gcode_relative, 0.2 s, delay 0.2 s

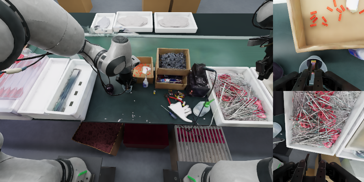R 435 -593 236, -42 -11 -90, 26 -97 0, 25. L 493 81 39, 0 0 -100, -8 -100 0, 11. Camera 53 -13 702, 52 4 -85, 4 -100 -2

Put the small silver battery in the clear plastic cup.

T1 G91 G1 X0.0 Y0.0 Z0.0 A0.0 B0.0 C0.0 S25.8
T2 G91 G1 X-1.6 Y-0.4 Z20.6 A0.0 B0.0 C0.0 S26.3
